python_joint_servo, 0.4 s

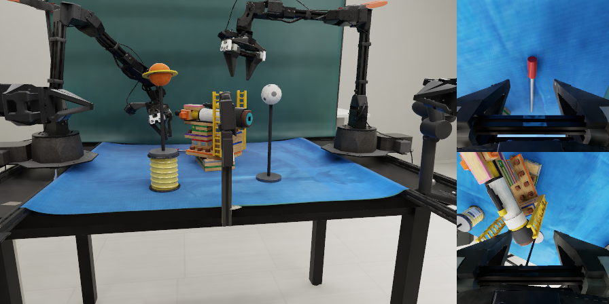R joints -14 1 -7 7 87 51, 70 -85 290, -9 18 -98, 41 -89 -20, 54. L joints 42 10 28 -16 45 -116, 226 165 67, -4 -24 -97, 98 -20 1, 55. Camera -979 107 274, 96 -14 -22, -15 -99 0
right.servo_j([-0.245, 0.018, -0.121, 0.124, 1.524, 0.895])
right.gripper.move(0.054)
left.servo_j([0.740, 0.170, 0.488, -0.273, 0.780, -2.021])
left.gripper.move(0.055)

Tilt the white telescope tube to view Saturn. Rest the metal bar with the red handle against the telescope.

right.servo_j([-0.128, 0.134, -0.207, -0.029, 1.464, 0.776])
left.gripper.move(0.056)
